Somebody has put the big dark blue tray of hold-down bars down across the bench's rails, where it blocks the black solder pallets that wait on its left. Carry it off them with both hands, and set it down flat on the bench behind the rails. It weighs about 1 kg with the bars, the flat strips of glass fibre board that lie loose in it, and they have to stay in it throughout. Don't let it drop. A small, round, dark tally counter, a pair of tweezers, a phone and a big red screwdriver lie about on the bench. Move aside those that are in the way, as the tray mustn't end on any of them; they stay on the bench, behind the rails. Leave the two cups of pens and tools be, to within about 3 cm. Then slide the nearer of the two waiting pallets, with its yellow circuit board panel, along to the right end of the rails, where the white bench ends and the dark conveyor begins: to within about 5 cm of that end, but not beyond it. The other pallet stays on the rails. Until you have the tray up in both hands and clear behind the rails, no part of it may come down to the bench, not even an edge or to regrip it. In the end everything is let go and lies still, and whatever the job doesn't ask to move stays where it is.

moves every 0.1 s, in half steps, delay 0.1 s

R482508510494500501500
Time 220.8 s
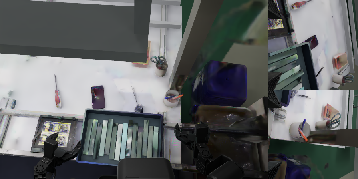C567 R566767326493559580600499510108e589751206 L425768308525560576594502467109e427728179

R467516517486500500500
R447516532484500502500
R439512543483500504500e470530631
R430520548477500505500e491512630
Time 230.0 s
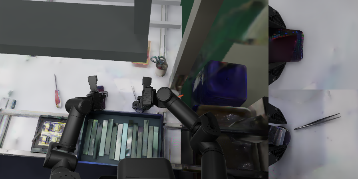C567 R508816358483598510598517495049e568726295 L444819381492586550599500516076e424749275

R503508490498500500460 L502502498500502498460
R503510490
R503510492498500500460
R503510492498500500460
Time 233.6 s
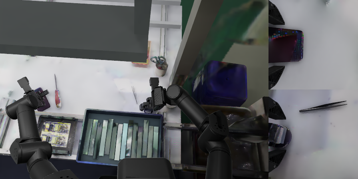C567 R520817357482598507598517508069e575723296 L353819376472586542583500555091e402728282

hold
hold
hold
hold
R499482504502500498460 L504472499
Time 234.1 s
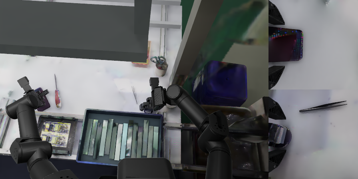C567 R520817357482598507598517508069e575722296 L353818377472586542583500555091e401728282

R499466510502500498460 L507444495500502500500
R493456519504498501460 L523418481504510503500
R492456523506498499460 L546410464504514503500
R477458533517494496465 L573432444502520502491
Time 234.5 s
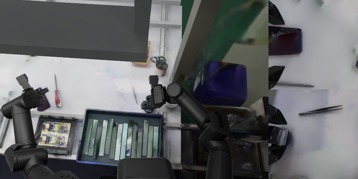C567 R520812358484598508598516509047e576721296 L359806375474586544585499552091e397731274

R464464541525492496465 L588452438502522502491
R457476542527490494474 L596470429502524502486
R454486540529488494474 L599474430502524502490
R448500535531488497485 L598476426502524502488e508530420
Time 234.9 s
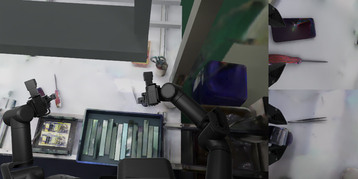C567 R514806367487596524598509517047e575720297 L377796363480585549593499538080e395738256

R447512532531488497485 L600476428504524501492
R455524519523490497491 L594476423502522502489
R461526514518492499491 L595476421502522502492
R474530514514496498495 L595474421502522500489e487488423
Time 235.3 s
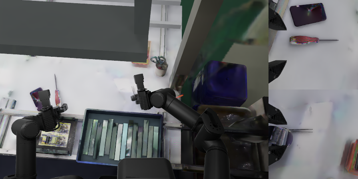C567 R505808374487590542597502525047e571723296 L397791349488584553598500522068e396742241

R478532509512496498495 L591474419502522500492e479476422
R487520504506498499495 L586478414501522504489
R497516491500500500505 L590478414502522502492
R500504498 L592476415502522500490e498480433
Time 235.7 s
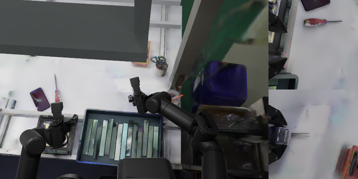C567 R502812376487586549596499527044e568725295 L416785333497583556600500507057e396740227

R501504496 L589476416502522502493e493474436
R501504496 L569496431500518502493
R501504496 L550512451500512500495
R503504496 L524512473
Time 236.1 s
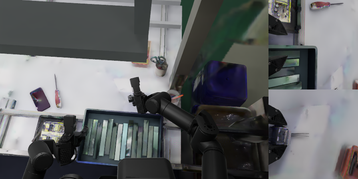C567 R502812376487586549596499527044e568726295 L432783320503582557600500494048e396738217

R503504496 L512504488e495492491
R500504498 Le490490499
hold
L503500496
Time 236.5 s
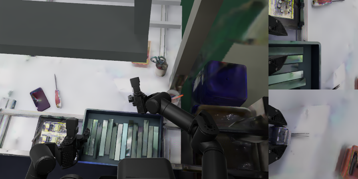C567 R502812376487586549596500527044e568726295 L434784318504582557600500493046e397737214

hold
hold
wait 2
R502502498498500500490
hold
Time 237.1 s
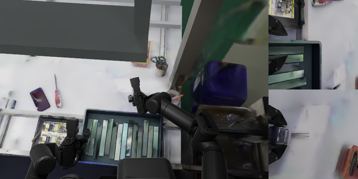C567 R502812376487586549596500527044e568726295 L434784317505582557600500492046e397737214

hold
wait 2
R519488493500510500490
R538472488500520500490
R574476479502540500490
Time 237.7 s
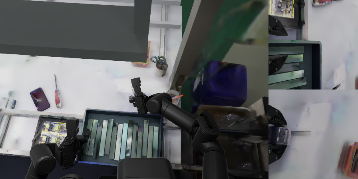C567 R505811375490587549597499522044e571727294 L434784317505582557600500492046e397737214

R601488473502556502490
R600514464500552502490
R586520468500546502490
R543524482500526502490
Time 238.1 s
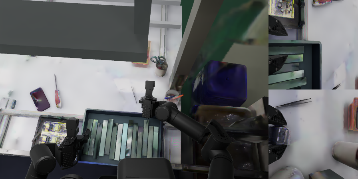C567 R524810370508586550599498487044e581733287 L434784317505582557600500492046e397737214

R511528496500508502490
R497514504500500502528
R498502502500500500528
R500498502500500500523e497506495
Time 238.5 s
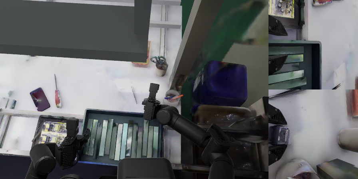C567 R527814368510587549598499480055e582736284 L434784317505582557600500492046e397737214

R500498502502500500510
hold
R498498502
hold
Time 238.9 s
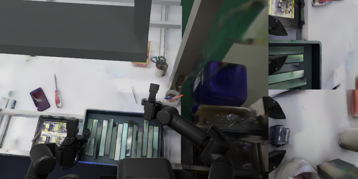C567 R527815368510586549598499480071e581737283 L434784317505582557600500492046e397737214

R500496502
R500496502
hold
hold
hold
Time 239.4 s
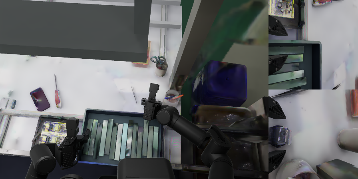C567 R527814368510586550598500480071e582736284 L434784317505582557600500492046e397737214

hold
R500472500
R502440500
R489416508500494500500
R480408515502488500500
R437450529502466502500
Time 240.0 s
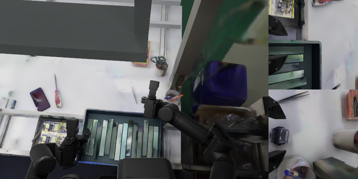C567 R526803367509587549599499483071e583733286 L434784317505582557600500492046e397737214

R405496538502446502500
R398534535500444498483
R406548534500450498483
R440558521498472498473
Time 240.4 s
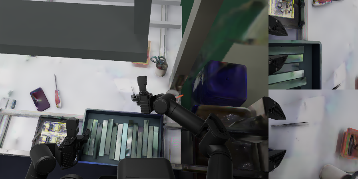C567 R507804374490586549598501518064e576727292 L434784317505582557600500492046e397737214

R472560510501490496482
R492538501500498498489
R497516495
hold
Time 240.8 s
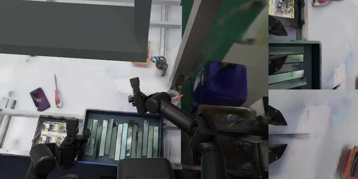C567 R501813376487587548596500527043e567727295 L434784317505582557600500492046e397737214

hold
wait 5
R500510500500500500493
R500518500500498500493
R502522498500498500488
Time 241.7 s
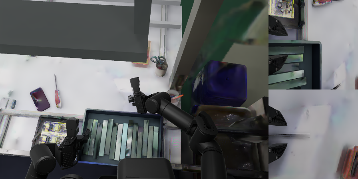C567 R501813376486587548596500527040e567727295 L434784317505582557600500492046e397737214

R504524499500498500492
R502516498500498500464
R502508498500500498468
R500504498500500500478
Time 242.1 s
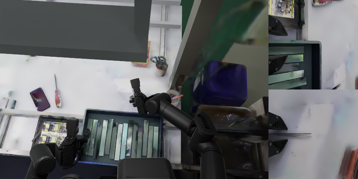C567 R502816377486586548596500528013e566727294 L434784317505582557600500492046e397737214

R501504496498500500495
R503504496
R503504496
R503504496
R502504498
R502504498
R502504498
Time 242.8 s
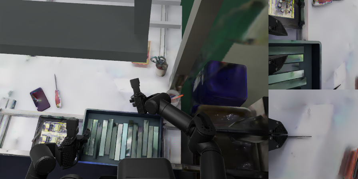C567 R501816377486587548596500528003e566727295 L434784317505582557600500492046e397737214

R503502496
R503502496
R502504498
R502504498
hold
R519484507500502500497
R534466517
R572468547502508500497
R595474571504512501497
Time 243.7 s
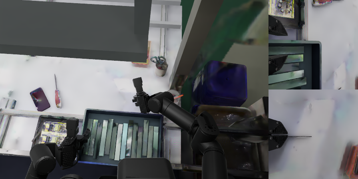C567 R506815378487587547596500527003e569726295 L434784317505582557600500492046e397737214

R603494570502514498497
R590500564502512500497
R545508537502506500497
R516516517
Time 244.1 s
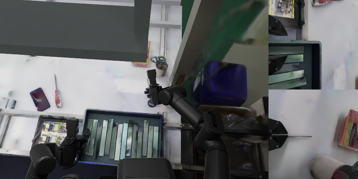C567 R525815389490587548598500519003e572722297 L434784317505582557600500492046e397737214

R489508504502498500521
R493500503502500500521
R496500501502500500518
R494500499500500500508
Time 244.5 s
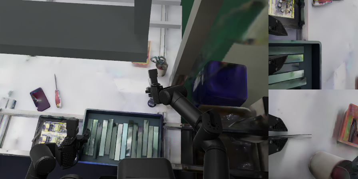C567 R525816390491587549598499519018e570723297 L434784317505582557600500492046e397737214

R494498499
R494498499
R496498499
R496498499
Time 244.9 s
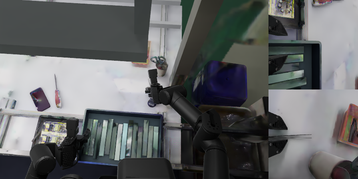C567 R525816390491587549598499519023e571722297 L434784317505582557600500492046e397737214

R496498499
R496498499
R496472489
R497448479
R501414466501502504500
R505396450499506504500
R506398430499506504500
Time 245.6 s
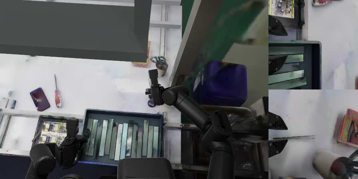C567 R526806383492588547598499517023e581722294 L434784317505582557600500492046e397737214

R508408416497506504500
R515432401495508505507
R518444395497510506507e566530439
R521458386495510505510e561532432
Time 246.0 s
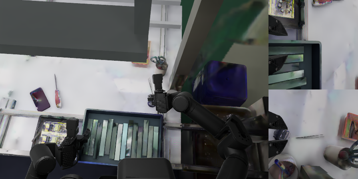C567 R528790364493589545599501512026e596722287 L434784317505582557600500492046e397737214

R517464383495510507507
R521466384495512505509
R522466382495512505506
R522466382495510505508
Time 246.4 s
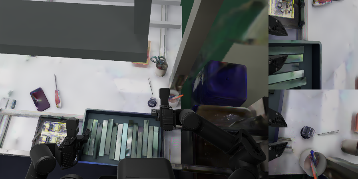C567 R533783341494591541600505504036e607726274 L434784317505582557600500492046e397737214

R521468384495510503505
R514490391495508503505e546480450
R507512398497506504500e540482451
R506530416
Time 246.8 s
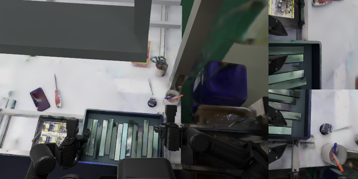C567 R536779318494592539600508497043e616725263 L434784317505582557600500492046e397737214

R498538431
R498524461
R498508484
R502498502
